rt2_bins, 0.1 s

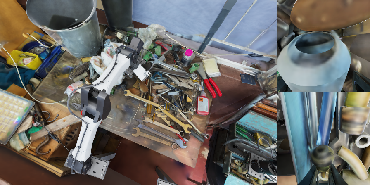R 224 -581 -74, -2 -6 -100, -98 17 1, 17. L 562 141 60, 31 -5 -95, -82 49 -30, 78. Camera 154 0 753, 36 11 -93, 28 -96 -1

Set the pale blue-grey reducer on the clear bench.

0 128 127 129 127 127 128 255 128 128 128 128 128 128 51
